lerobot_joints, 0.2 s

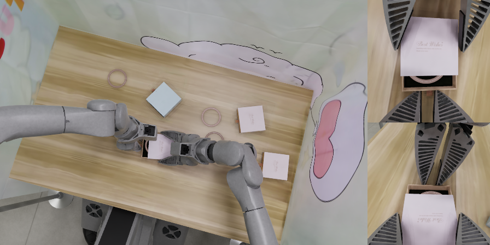R joints -39 -56 -49 -93 15 -3 67, 433 -87 40, -7 68 -73, 98 17 6, 92. L joints -28 14 123 -87 -83 53 -23, 423 -1 37, -13 -12 -98, -97 -18 15, 19. Camera 388 -177 1198, 13 4 -99, 25 -97 0
{"right_j1.pos": -39.4, "right_j2.pos": -55.9, "right_j3.pos": -49.1, "right_j4.pos": -92.6, "right_j5.pos": 14.7, "right_j6.pos": -3.2, "right_j7.pos": 67.5, "right_grip.pos": 76, "left_j1.pos": -28.0, "left_j2.pos": 14.2, "left_j3.pos": 123.5, "left_j4.pos": -87.2, "left_j5.pos": -83.3, "left_j6.pos": 52.7, "left_j7.pos": -23.4, "left_grip.pos": 16}

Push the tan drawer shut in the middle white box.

{"right_j1.pos": -39.4, "right_j2.pos": -55.9, "right_j3.pos": -49.1, "right_j4.pos": -92.6, "right_j5.pos": 14.7, "right_j6.pos": -3.2, "right_j7.pos": 67.5, "right_grip.pos": 74, "left_j1.pos": -26.9, "left_j2.pos": 10.1, "left_j3.pos": 122.4, "left_j4.pos": -82.8, "left_j5.pos": -83.8, "left_j6.pos": 53.7, "left_j7.pos": -24.3, "left_grip.pos": 17}
